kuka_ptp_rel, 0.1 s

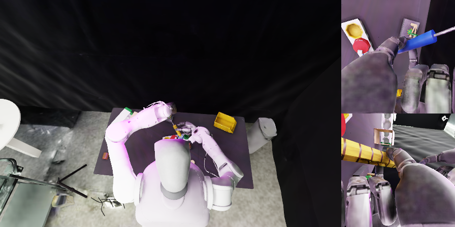R joints 39 -31 44 81 -56 10 -22, 486 -8 114, -11 96 -27, -79 9 61, 21, tips -42 -81 197, -42 -111 197, -25 -78 97, -4 -80 91, 14 -84 82. L joints 105 -25 -17 78 -127 28 11, 565 64 202, 27 39 -88, 71 -70 -9, 14, tips -39 90 190, -40 114 191, -22 83 95, -3 85 90, 15 90 78. Camera -93 -1 1357, 50 3 -87, 4 -100 -1

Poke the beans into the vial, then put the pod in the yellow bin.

R: GRIP(4.1)
L: PTP_REL {A1 -0.10, A2 0.03, A3 0.00, A4 0.09, A5 0.01, A6 0.02, A7 -0.12}
L: GRIP(0.0)
